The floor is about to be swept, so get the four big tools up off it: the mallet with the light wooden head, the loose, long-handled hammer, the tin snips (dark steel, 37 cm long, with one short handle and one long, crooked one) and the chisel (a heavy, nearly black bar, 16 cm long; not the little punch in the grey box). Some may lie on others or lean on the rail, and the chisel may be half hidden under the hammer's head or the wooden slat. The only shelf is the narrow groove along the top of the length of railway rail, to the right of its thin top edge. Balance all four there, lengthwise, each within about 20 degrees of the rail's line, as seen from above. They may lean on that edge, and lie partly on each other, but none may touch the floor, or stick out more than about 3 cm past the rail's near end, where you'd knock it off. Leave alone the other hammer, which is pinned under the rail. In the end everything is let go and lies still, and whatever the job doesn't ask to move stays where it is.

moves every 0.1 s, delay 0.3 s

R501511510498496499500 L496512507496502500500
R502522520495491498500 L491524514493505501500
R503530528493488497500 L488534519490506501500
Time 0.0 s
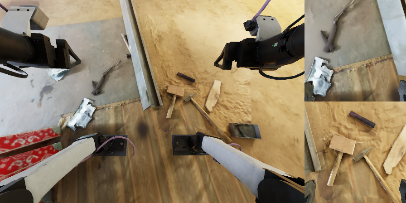C573 R568566302499590544600501499090 L431562300500588548600500500090

R504535531493485497500 L485539521489507501500
R503534530495484497500 L485537521491508501500
R501532528496483497500 L485535520492509501500
R501532529496482497500 L485536520491509501500
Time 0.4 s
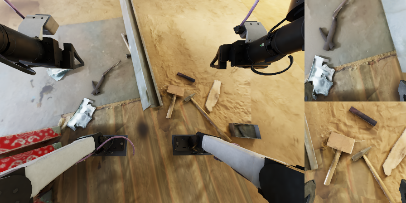C573 R569571306498592539600500503090 L429568303500591542600501498090

R501534529495482497500 L486536521491510501500
R501534528495482497500 L486536521490509501500
R501534528495481497500 L484534521491509501500
R502531529496481497500 L482532522492508502500
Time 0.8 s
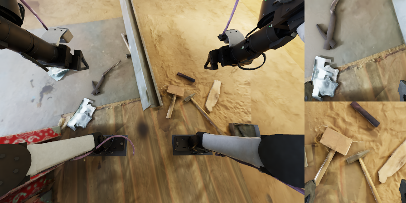C573 R571583315497595531599498517090 L424580309502595532600501490090

R503528530497481497500 L481529523493508503500
R504527531497481496493 L481529522494507503492
R504528530497481496492 L482531521494507503492
R505529529496481496495 L482531520494506503495
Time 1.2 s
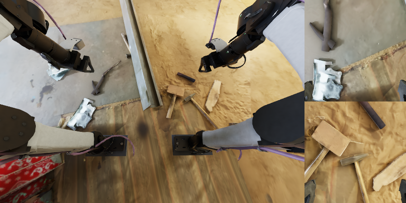C573 R572598323494598520594499534090 L420595317505598518598499481090

R505531528496481496494 L481532520494505502494
R505532527495482496494 L481533520495504502494
R505532526495482496500 L481534519495504502500
R504533526494481497494 L481534518495504502494
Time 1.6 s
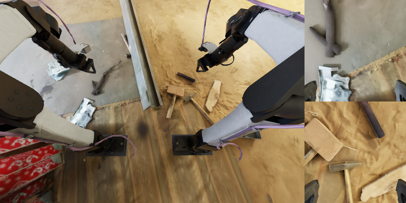C573 R575608332494599514587498549082 L415607324503599511597499474081

R504534524494481497494 L480534520496503501494
R504535523493481497500 L480533520496503501500
R503535519492481497500 L479534520496503501500
R502535517492481496500 L480533519496503501500
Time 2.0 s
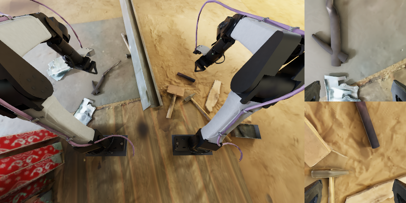C573 R577620342496599509578498562074 L410618331502600506595500470074

R501533512491482496500 L483531517496502501500
R500524504492486497500 L487523510497502500500
R499520501493488498500 L490520506497501500500
R499517497493491498500 L491518503497501500500
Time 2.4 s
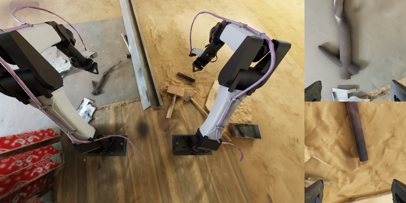C573 R580632351499600505567497574072 L405629338501600504594500467072

R499517499494492499500 L491518504
R498518497494493499500 L493519502497500499500
R497517495493493499500 L494517500497500499500
R497514495494494499500 L494514499497500499500
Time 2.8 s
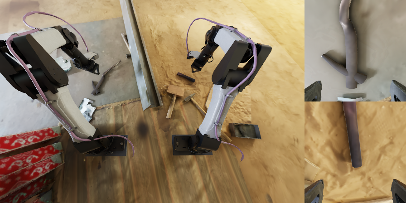C573 R581637354501600503560497580072 L402635342500600503594501466072

R497512497495494499500 L494512499
R497512496495495500500 L494511499
R497512497495495500500 L495512499497500499500
R497511496495496500500 L495511498497500499500
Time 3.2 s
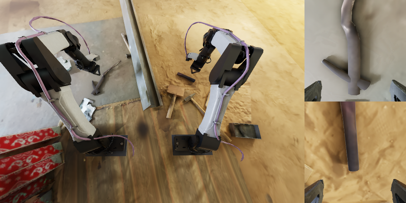C573 R581642356503600501556497583072 L401640343500600503594501465072

R496509494495496500500 L496509497497500499500
R495506492495497501500 L497506495497500499500
R495505493495497501500 L497505495497499499500
R495505493495498501500 L497504495497499499500
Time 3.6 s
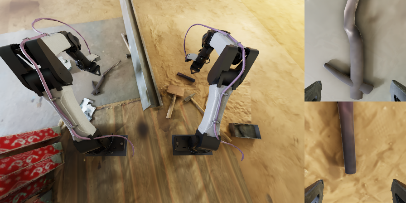C573 R582645357504600501554497584072 L400642345500600503593501464072

R495505493495498501500 L498504495497499499500
R495505492495498501500 L500504494497500499500
R497503493496499501500 L502502495
R499501496 L502500497
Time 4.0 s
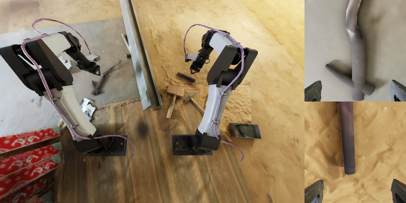C573 R582645357504600500553498585072 L399643345500600503594501465072

L501500498
hold
hold
hold
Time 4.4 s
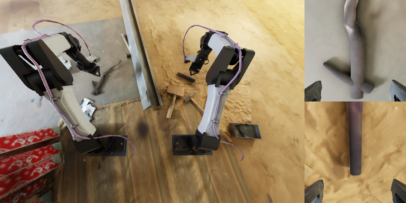C573 R581646355504600496551501586072 L399644343501600500594499465072

R498514501 L501513499
R496529502500500499500 L501527497502499501500
R495533502 L501531496
R494542501 L501536497
R495541501500500498500 L498530505504499501500
R497535503 L497527507505499501500
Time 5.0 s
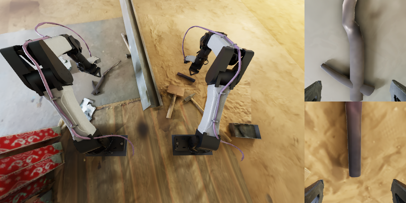C573 R580649355504600496551501586072 L400647342501600500594499465072

R500530503 L498527504504499501500
R501526503 L499524503
R502522502 L499520503
R501520500 L499517503
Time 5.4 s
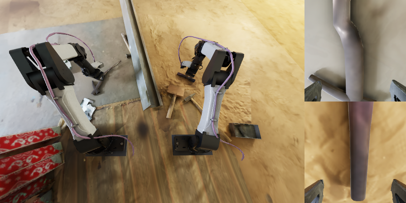C573 R579659355504600494550503587072 L400655341501600500594499465072

R501518499 L499515502
R501515499 L500512501
R501514499 L500511500
R501514498 L500511499
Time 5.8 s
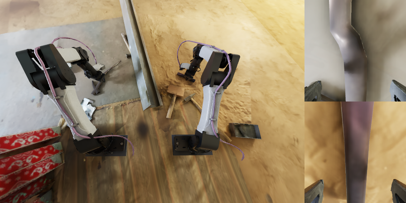C573 R579666356505600496550502587072 L400661342500600502594500465072

R501515498 L501512499
R502515498 L501513499
R501512498 L501511498
R502509498 L501508498
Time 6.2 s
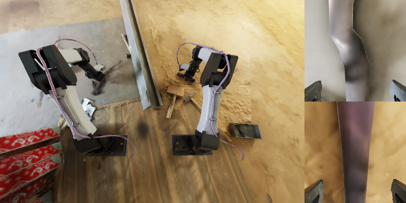C573 R579668356505600496550501587072 L399663343500600503594501465072

R502505499 L501506499
R502504499 L501505499
R502504499 L501505499
R501504499 L501504498
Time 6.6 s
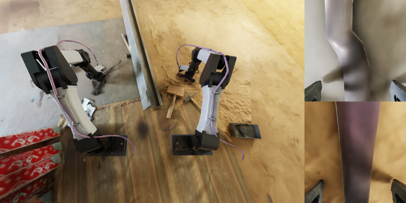C573 R579671355505600496550502587072 L400665342500600502594501465072

R501504498 L501503498
R501504498 L501503498
R501504498 L501503498
R500502499 L500502499
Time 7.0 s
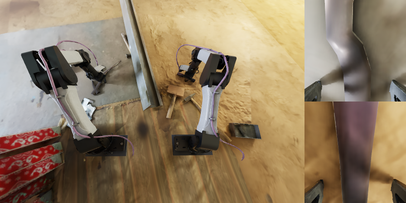C573 R579671356505600496550501587072 L399665342500600503594501465072

R499501500 L500501500
R499501500499501500460 L500501500500500500460
R500501500499501500460 L500501500500499500460
R500501501500501500460 L500501500500499500460
R500500502500500500467 L500501500500500500466
R500500502501500500474 L500501500500500500471
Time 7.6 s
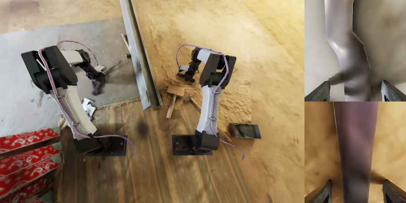C573 R579671355505600496550501586044 L400665342500600503594501465043

R500500502501500500475 L500501500500500500471
R500500502501500500475 L500501500500500500471
R500500502
R500500502
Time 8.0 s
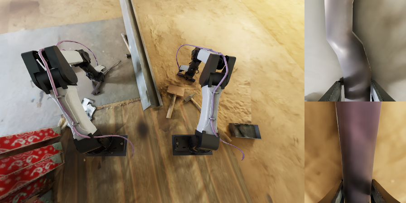C573 R579671355505600495550502586027 L400665342500600503594501465030

R494483498500502500490 L500487500500505500490
R488465494499504501490 L500473499500510500490
R479458486497508502490 L500473498500515500490
R470451478495510503490 L500473497500518500490
R463443474494510504490 L500472498500519500490
R460434476496511505490 L500472498501520500490
R470436488500508505490 L500472499501515500490
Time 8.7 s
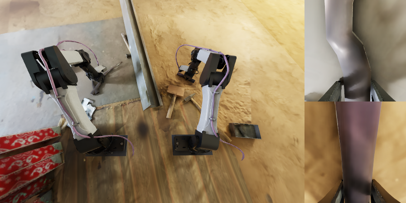C573 R577671353505600494555503583027 L400665342500600502591500458030

R475429494503510504490 L500471499501516500490
R478422498506511503490 L501471499501517500490
R485427502507510502490 L501471500502514500490
R482426498507511503490 L501467499502515500490
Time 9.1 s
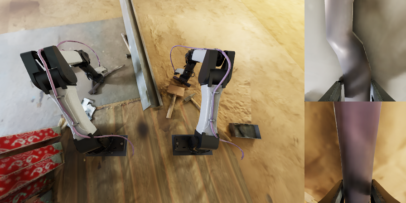C573 R566668343502598482561513578027 L399665341501600501583500445030

R475427493507512504490 L501463498502517499490
R468427485506513505490 L500460497502519499490
R473435491506509505490 L501460499502515499490
R471442490505510506490 L501460501503515499490
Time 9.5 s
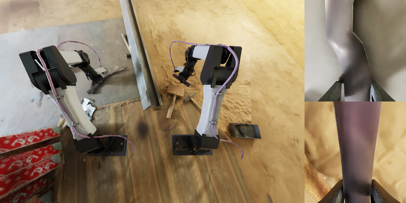C573 R563660340500599484569512571027 L399665340501600500576499435030

R470450486504512507490 L500459502504516500490
R467454476502514507490 L499459502505519500490
R462455472501514508490 L498456503505520500490
R457454475502514510490 L496454505506520500490
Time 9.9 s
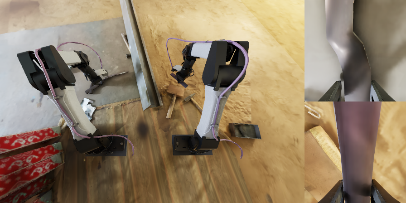C573 R555653335497599484575513565027 L399665337502600497566497425030

R455454480504515511490 L495452507506520500490
R456452482505516512490 L494452507507520500490
R456451481505516512490 L494452506507521500490
R456451480504516513490 L495453506507521500490
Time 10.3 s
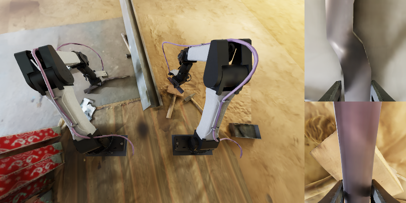C573 R546651323493597479582518554027 L399664334503600495552494415030

R456451479504516514490 L496462506506518500490
R455453477504516515490 L497470506506516500490
R455454476503516515490 L497477506506514500490
R455461477503515515490 L497477507506510500490
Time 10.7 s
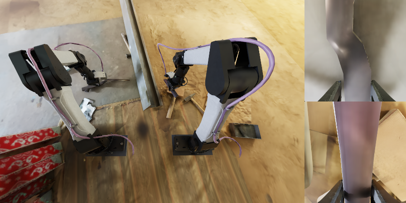C573 R535647315486597480588522543027 L398662333504600496536495407030

R456467481503513515490 L496474510507507501490
R460472485503512515490 L496472513507504501490
R465473489503510515490 L497471512506503501490
R471472496504508514490 L497471512506502501490
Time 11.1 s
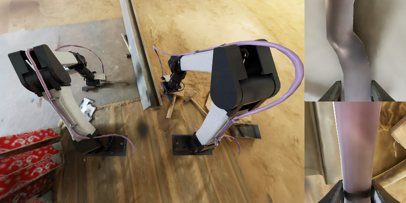C573 R527643306479596481591526532027 L398663332505600495526493404030

R474473501505506513490 L497471512506501501490
R476475504506504513490 L497471512506501501490
R477477504506502512490 L497472511505501501490
R478477503506501512490 L497477509504500501490
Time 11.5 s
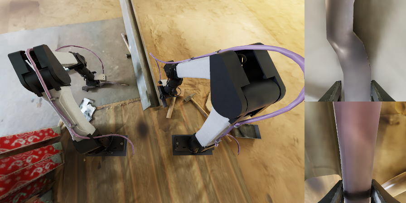C573 R520644299474595481593530523027 L398664332505600495523494403030

R478477503505501512490 L497485506503500501490
R478478503505501512490 L498495503
R478478503505501512490
R479478503504500512490 L500503499
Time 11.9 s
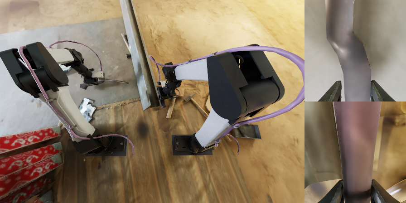C573 R518646298472595483593531520027 L397657334504600500522499402030

R481476504504500512490 L500504500
R482475505504499511490 L500503500
R483475505504499511490 L500503500
R483475504503499511490 L500503500
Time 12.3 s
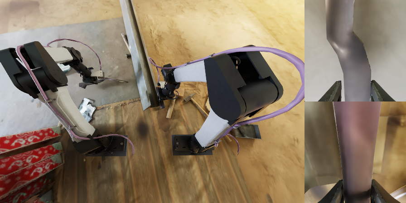C573 R516647297472595484593531519027 L397656335504600500522500402030

R484475503503499511490 L500503500
R485476504503499510490 L500503500
R487478504503499509490 L500503500
R490483503502500506490 L500503500
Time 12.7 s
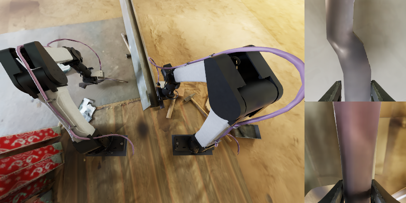C573 R516647298470594485593533519027 L397656335504600500522500402030

R494490501501500504490 L500503500
R497496500 L500503500
L500503500
R500500502 L500503500
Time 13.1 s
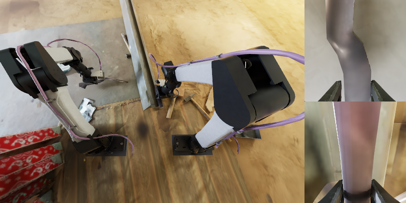C573 R513642299464592487590538520027 L397656335504600500522500402030

R500500503 L500503499
R500500503 L500503499
R491508501499499502490 L500508499499502500490
R485513500498498503490 L501511499499503500490
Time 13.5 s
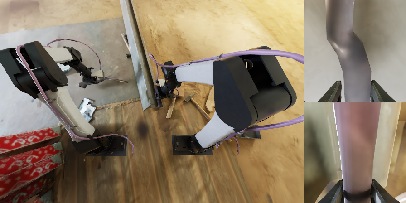C573 R512641298463592486590540520027 L397656335504600501522500402030

R480518499497498504490 L501514499499504500490
R481520499496498503490 L501514498499504500490
R488522501497499502490 L501516497499503500490
R494521503 L501516497
R497520504 L502516496
R498518503 L502516495
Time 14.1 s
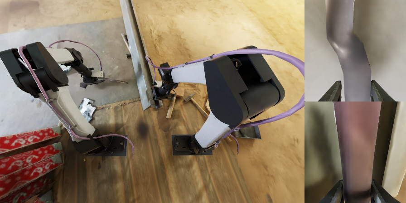C573 R508643297461590484588542522027 L397657336503600501520501402030

R499519501 L503516493497501499490
R500519500 L503516493497501499490
R500519499 L503514494
R500519498 L503513494
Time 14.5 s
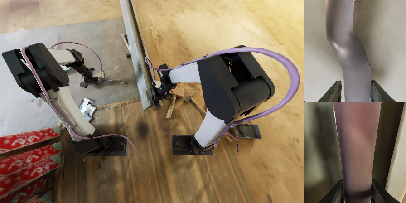C573 R506646298460590484588543522027 L396659337503600503519502402030

R501519497 L502512495
R501517497 L502511495
R501515496497501500490 L502510495
R502514495497501500490 L503509494
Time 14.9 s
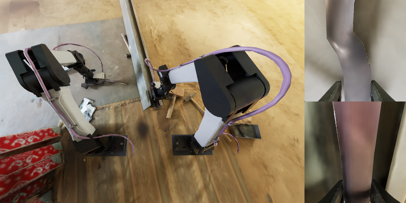C573 R506648298460590484588543522027 L397662336503600502519501402030

R502513495497501500490 L503508494
R502513494496500499490 L503508494
R503513494496500499490 L503508494
R503512494497500499490 L503507494
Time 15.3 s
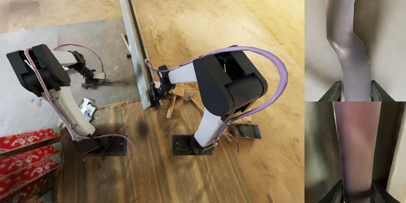C573 R506649299459590485587543522027 L397662336503600502519502402030

R502507497 L503506494
R503505498 L502504496
R504504497 L501501498
R504504497
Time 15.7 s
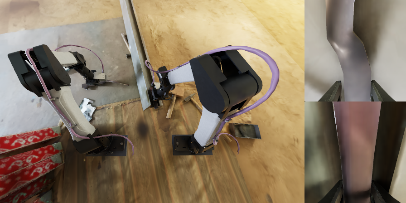C573 R505651298458589483587545521027 L397663336503600502518501402030

R504504498
R504503498
R504503498
R504503498499500498514 L500502500
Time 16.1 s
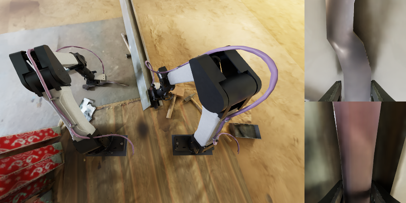C573 R505652298458589483587545521027 L397665335504600500518499402030

R504503498499500498512 L500505500
R503503498499500498516 L500505500
R507505498500500495505 L500505500
R508505499500500495500 L500504500
R509506499500500494500 L500504500
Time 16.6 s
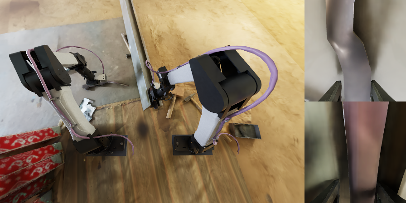C573 R504651298455587482585548521039 L397665335504600500518500402030

R508506499500500494500 L500504500
R508506499500500494500 L500504500
R512497500500500495500 L500503500500500500514
R516488502500500495500 L500503500500500500510
R530483502503498496500 L500503500500500500514
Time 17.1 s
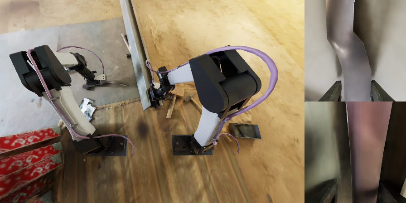C573 R503651298454587482585549521042 L397665335504600500518500402030

R544479501507497496500 L501503499
R550480501509496497500 L501503498
R554490496511493496500 L501496498
R546496492512489499500 L501489498
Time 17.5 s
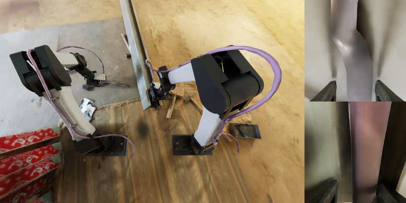C573 R506648298455587482584548523042 L397665335503600501518501402042

R538495490515486503500 L501483497
R534491493518486504500 L502476498500495500500
R534490498521486505500 L502469499501490501500
R532490500522486505500 L502462501502486503500
